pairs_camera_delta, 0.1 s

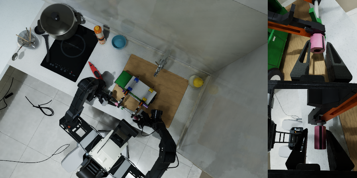R 12 212 1382, -75 -12 65, 55 -65 53, 30. L -127 103 1401, 83 51 21, -55 78 31, 24. Camera 1458, 1 -16 -99

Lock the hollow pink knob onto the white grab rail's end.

R: position x=+5 y=+0 z=+2 rotation rx=-0.1 ry=+0.7 rz=+0.4 grip=+1 | L: position x=-1 y=-1 z=+2 rotation rx=-0.6 ry=-0.8 rz=-0.2 grip=-24
